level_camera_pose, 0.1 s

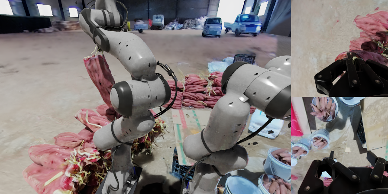R 790 535 699, 17 94 30, -88 1 47, 89. L -283 145 948, -34 76 55, 82 53 -22, 9. Camera 883, 0 45 89, 100 0 0
R697634425517594530412501547089 L429536487466576555582553478009

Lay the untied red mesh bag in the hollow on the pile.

L417537479456576548583555489000
